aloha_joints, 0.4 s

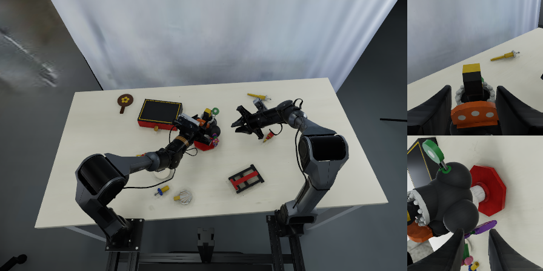R joints 1 103 -60 59 55 -8, 356 -148 149, 22 69 -69, -40 -58 -71, 22. L joints -45 98 -43 -21 -39 19, 360 -4 203, 83 -52 -22, -55 -82 -14, 39. Camera -161 4 934, 53 -2 -85, -5 -100 -1
[-0.783, 1.715, -0.742, -0.367, -0.680, 0.331, 0.39, 0.014, 1.794, -1.041, 1.029, 0.957, -0.142, 0.22]

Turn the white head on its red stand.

[-0.757, 1.745, -0.802, -0.334, -0.609, 0.217, 0.40, 0.014, 1.794, -1.041, 1.029, 0.957, -0.142, 0.22]
